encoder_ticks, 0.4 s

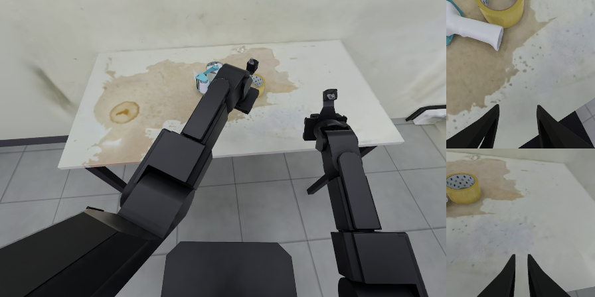R joints -5 6 1 -93 1 -2 40, 602 -249 124, 85 -9 -53, -3 -99 13, 13. L joints 34 9 -23 65 6 -4 -75, 651 -28 122, 35 -19 -92, -49 -87 0, 43. Torso joints 40. Base. Camera 218 26 604, 50 1 -87, 1 -100 0
1989,2121,2062,990,2064,2025,2507,13,2430,2152,1784,2783,2119,2004,1191,43,40,0,0,2048

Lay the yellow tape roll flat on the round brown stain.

1989,2121,2062,990,2064,2025,2507,14,2430,2152,1784,2783,2119,2004,1191,43,40,18,-8,2044
